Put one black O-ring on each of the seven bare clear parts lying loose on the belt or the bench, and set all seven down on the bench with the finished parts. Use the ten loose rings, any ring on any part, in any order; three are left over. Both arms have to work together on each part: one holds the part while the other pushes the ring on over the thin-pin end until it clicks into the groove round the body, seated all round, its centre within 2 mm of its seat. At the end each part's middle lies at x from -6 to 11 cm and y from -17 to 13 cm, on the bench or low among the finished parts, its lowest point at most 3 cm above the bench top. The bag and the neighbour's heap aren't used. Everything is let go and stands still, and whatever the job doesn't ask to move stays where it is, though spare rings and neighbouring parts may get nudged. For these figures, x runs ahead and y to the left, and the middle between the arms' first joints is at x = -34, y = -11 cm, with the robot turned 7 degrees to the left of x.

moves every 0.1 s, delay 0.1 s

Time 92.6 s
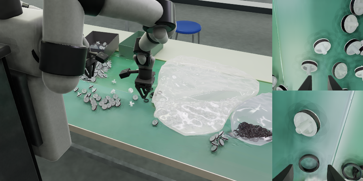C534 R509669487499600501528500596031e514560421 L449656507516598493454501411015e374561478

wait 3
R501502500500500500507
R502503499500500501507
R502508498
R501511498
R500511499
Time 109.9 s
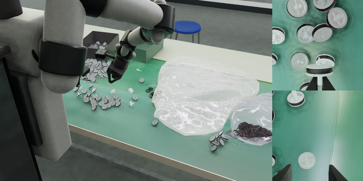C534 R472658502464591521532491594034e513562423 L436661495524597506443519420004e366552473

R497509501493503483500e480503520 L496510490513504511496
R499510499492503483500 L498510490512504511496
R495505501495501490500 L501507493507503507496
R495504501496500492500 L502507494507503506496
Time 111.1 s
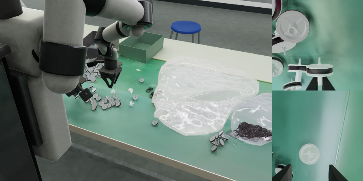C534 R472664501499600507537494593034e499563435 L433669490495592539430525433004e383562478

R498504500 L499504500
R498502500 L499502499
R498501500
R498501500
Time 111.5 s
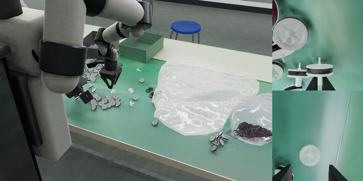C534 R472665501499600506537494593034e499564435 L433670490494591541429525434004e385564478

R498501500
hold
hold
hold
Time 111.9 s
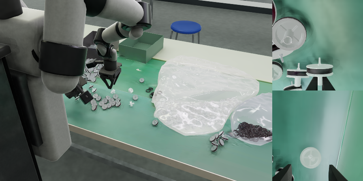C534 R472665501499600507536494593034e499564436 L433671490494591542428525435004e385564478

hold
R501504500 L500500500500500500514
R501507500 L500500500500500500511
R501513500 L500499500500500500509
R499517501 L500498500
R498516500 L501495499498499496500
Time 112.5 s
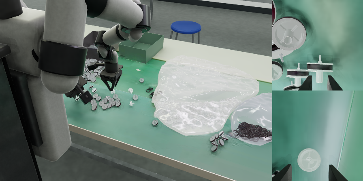C534 R473670502500600506537494593034e498567436 L433671490494591542428525435014e384564478

R497512500 L501493498497499493500
R497506502 L501490498496498489500
R498503502 L502487499496498486500
R498500502500500500480 L502485502495497485500
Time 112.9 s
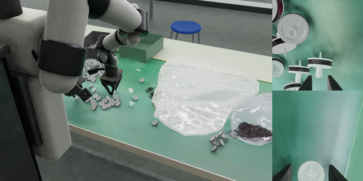C534 R472673501500600505537495593034e497569436 L434668489506593537433531433014e378561477

R499500502500500500480 L502484505495497486500
R499498501500500500490 L505482510495497486500
R500496500500500501494 L506483511495498485500
R500493500500503505494 L506484513495497485500
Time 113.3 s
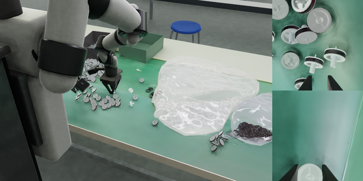C534 R472673502500600506536495593021e497570436 L435663491521593532440537429014e368557474

R500491500499505509494 L505486512495497486500
R504488501498509513504 L507487512495497486500
R504486499496511515500 L505491511495497486500
R501483500496511517500 L503492513495497486500
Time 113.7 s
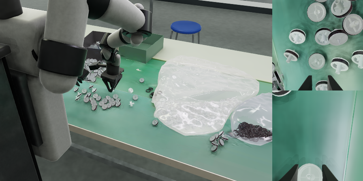C534 R471669502484599505545503589021e501569434 L439657496540588526451545425014e360554470

R498483501497511517500 L503492513494497486500
R497483503497511517500 L504492512494497486500
R495485502496511517500 L504493511495497486500
R495486502496511518500 L504494510495497486500
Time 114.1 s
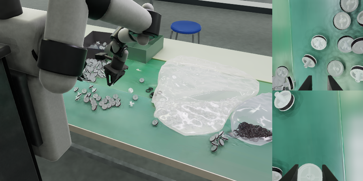C534 R469662503463593505555518581021e506568431 L442654500556580521461547421014e356555469

R495486503496511518500 L505494510494497485500
R496488503496511517500 L505493510494497485500
R496488503497511517500 L504494509495497486500
R497489503497511517500 L504495508495497486500
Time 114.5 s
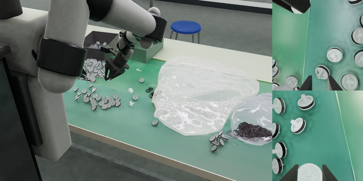C534 R467657505445583508560533573021e509570428 L444652504569570517472548417014e355558468

R498489503496511517500 L505494509494497485500
R495489504496510518500 L505494508494497485500
R496490504497510518500 L505495508495497486500
R498491503497511517500e508517489 L506495506495498486500
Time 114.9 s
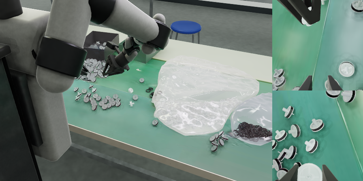C534 R464652507428568513559550563021e511574426 L446650507581557515483546413014e354563468

R499492503496511517500 L506494507495498485500
R497492501496511518500 L508494505494498485500
R496492501496511518500 L508495504494498485500
R500493502496511517500 L508495503494498485500
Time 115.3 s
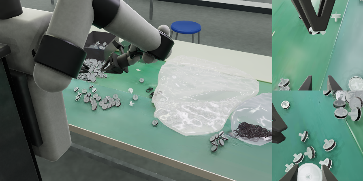C534 R462649509415548524553568551021e513581422 L448648510591539514496542409014e355570469

R499492503497511517500 L508495503494498485500
R498492503497511517500 L508495502495499485500
R499494503497511517500 L508495501495499485500
R501493504497511516500 L508496500494499485500
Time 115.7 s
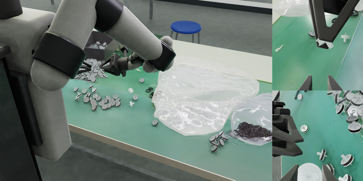C534 R460645510410528535541581541021e514587418 L450646511597521515507535407014e356579468

R501493503497511515500 L508496499494499486500
R501496502498507510500 L505497500497499491500
R502497502498506509500 L505496500498500492500
R502494504498508512500 L504494502498499491500
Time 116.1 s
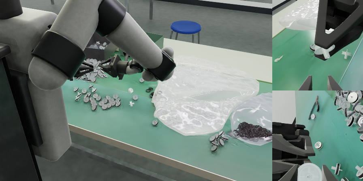C534 R459644511411516542532588535021e514592415 L452646511598510515512529405014e358585468

R503495503499508511500 L504495501497499492500
R502498501498508512500 L504497499498500495500
R503496502497510515500 L503496501499501497500
R503496502497510514500 L503494503
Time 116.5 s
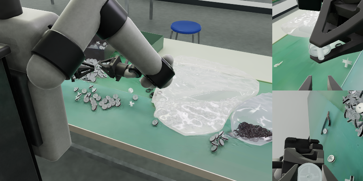C534 R459641512415499553517594530021e513597412 L454646511599503516515525404014e359589467

R503499500498508511500 L503494502
R504499501499505506500 L502495502
R504499501500503502500 L501495502
R504498502 L501495502
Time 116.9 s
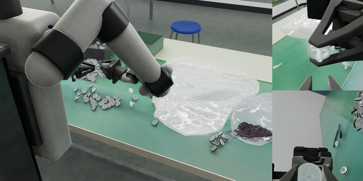C534 R459641512419492558510596527021e513600409 L454646511599503516514525404014e359589467

R505498502 L501495503
R505499502 L501495502
R505499501 L501496501
R503499501 L500497500
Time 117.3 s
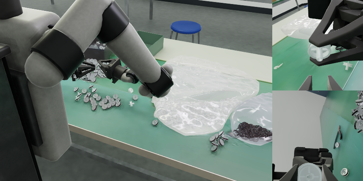C534 R459641512420492559510596527021e513601409 L454646511599502516515525404014e359589467

R502500500 L500498501
hold
hold
hold
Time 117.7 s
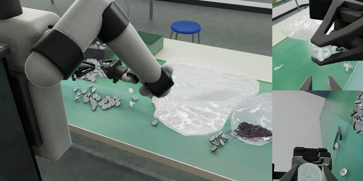C534 R460641512420492559510596527021e513600409 L454645511599502516515525404014e359589467

hold
L502498499500500500506
L505495498500501500506
L507495498
L508496499
L506499498500501501500
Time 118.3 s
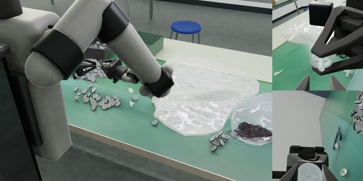C534 R460641512420492559510596527021e513600409 L456643511599501515514525404019e360588468

L506499498
L506498498
L505499498
L505500498
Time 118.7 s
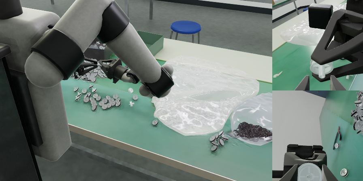C534 R460641512420492559510596527021e513600409 L457642511599501514513525404019e360588468

L506501498
L506501498
L504501498
L502502499
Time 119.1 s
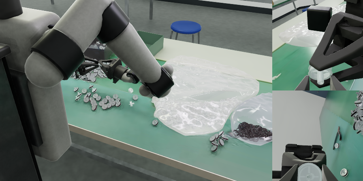C534 R460641512420492559510596527021e513600409 L459642511599501513513525404019e360588468

L502502499500500501481
L502502499500500501481
L501501499500500501492
hold
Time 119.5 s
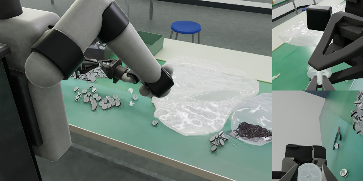C534 R460641512420492559510596527021e513600409 L459642511599502514513525404004e360588468

hold
hold
hold
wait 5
R500500500500499500514
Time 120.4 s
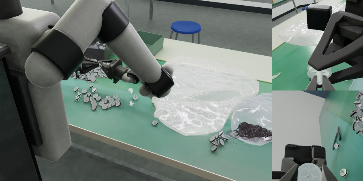C534 R460641512420492559510596527021e513600408 L459642511599502514513525404004e360588468

R500500500500499500512
R500500501500500500508
L500500502
L499499502
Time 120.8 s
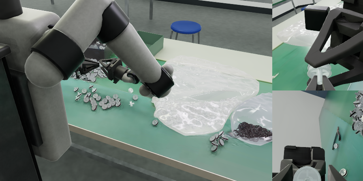C534 R460641512420492559510596527033e514600408 L459642510599502513512525404004e360587468

L499500502
R504499499 L497501501
R509499497 L494502500
R520499494499500497500 L504505496500499503496
R531501491498500494500 L514508493500499507496
R539501490498500491500 L524509489499500510496
R541500491499500491500 L528505492500499510496
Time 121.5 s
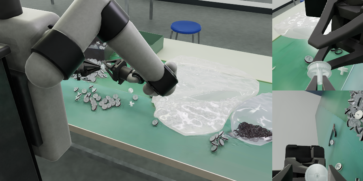C534 R467642510419497559514596525033e516597407 L462646508598510514511525404004e361587469

R536500492499500492500 L528502493501499508496
R536503491498500492500 L528502492501500508496
R538504490498500491500 L528505491500500509496
R542504490498500491500 L531504491500500509496
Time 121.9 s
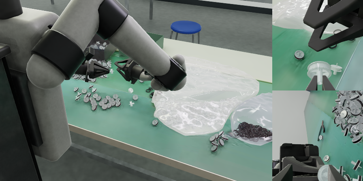C534 R481642506419507558525594523033e521591404 L473649505595526516509527404004e366585471

R543503490498500491500 L531504491500500509496
R541504490498500491500 L530504491500499509496
R536503491498500491500 L526504492500499508496
R537503491498500491500 L527503492499499509496
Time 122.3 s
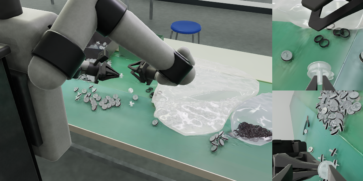C534 R496644502420518557535591520033e524585403 L484652502590539517505529404004e372585474

R539503491498500490500 L528505493499499511496
R531502493498500492500 L523501494499499507496e515507502
R530501493498500491500 L523502493499499508496e517508502
R531502492498499490500 L522509493499499512496
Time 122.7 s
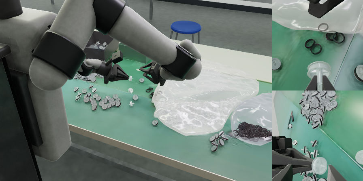C534 R507645499422528556545587518033e525581403 L492654500584552518503529404004e380586475

R536503492497500488500 L525509492499499514496
R536503492497500487500 L526504494499499513496
R531501493498500488500 L523505495500499513496
R528501493498500488500 L520507495499499514496
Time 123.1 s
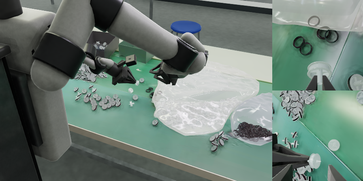C534 R519646497427542554558580516033e526577404 L500658497571568519499528404004e391587476

R526502493497500488500 L518507495499499514496
R525503493497500487500 L518506496499499513496e533504497
R517502495498500491500 L512503496499499508496e520506496
R515502495498500492500 L511504497499500506496
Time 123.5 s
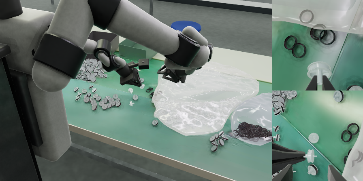C534 R526646495433552553568572515033e527573403 L506660497558579521496528404004e402587476

R515503495497500491500 L506510496498500508496
R515502495498500491500 L504509499499499508496
R513501496498500492500e502498495 L508503497500500503496
R511502496498500493500 L507503500
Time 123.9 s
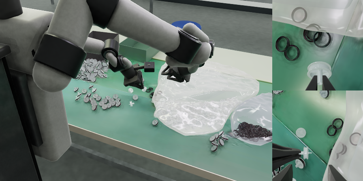C534 R530647494439561550575565513033e527571403 L508663495550584520494527404004e409588475

R509501497499500494500 L503505502
R510503495498500494500 L502505501
R509503495498500495500 L504503498
R508501496498500495500 L504504498
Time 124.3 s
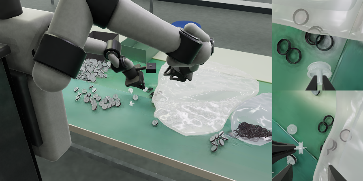C534 R532647494442565550578561513033e527571402 L508665496549584522494528404004e411588474

R509501496498500494500 L503504499
R508501497499500494500 L503504499
R507501497499500496500 L502502499
R505501497 L502501499
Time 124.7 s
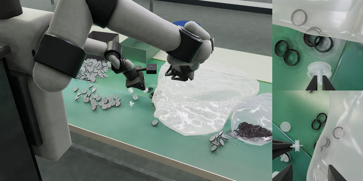C534 R534647493445568548581557512033e528570402 L509666496549584522494528404004e411588474

R504500498 L502500499
R503500498 L502500499
R503501498 L502500499
R502501498
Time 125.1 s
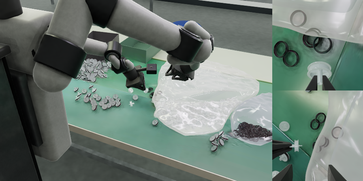C534 R534647493446569548582556512033e528570402 L509666496549584521494527404004e411588474

R502501498
R502500499
hold
hold
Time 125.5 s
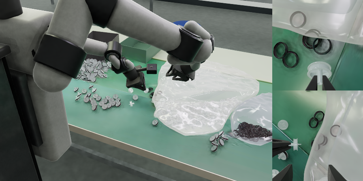C534 R535647493446569548582556512033e528570402 L509666496550584521494527404004e412588473

hold
L502503500499500501496
L504505500499499502496
L505507500
L506507499499499502496
L504508500
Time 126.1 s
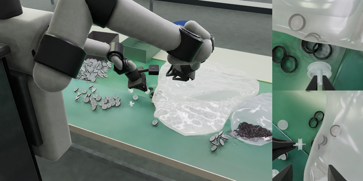C534 R535647493446569548582556512033e528570402 L511669497548585520495526404004e415589472

L504505500
L503505499
L502505500
L502505500
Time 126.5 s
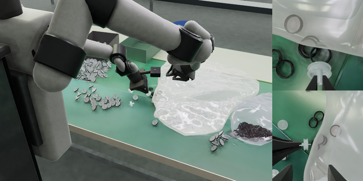C534 R535647493446569548582556512033e528570402 L512671497547586520495526403004e417590471

L501503500
L501502500
L501503500
L501502500
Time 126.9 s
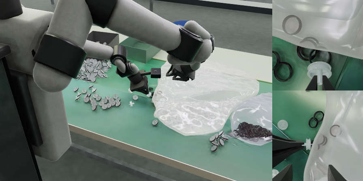C534 R535647493446569548582556512033e528570402 L513672497547586520495526404004e418590470

hold
hold
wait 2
L500502500
L500503500
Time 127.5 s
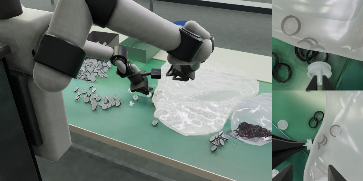C534 R535647493446569548582556512033e528570402 L513672497547586520495526403004e419590470

L498503499499500502496
L496502498498500503496
L493503498497501505496
L491504499496501506496
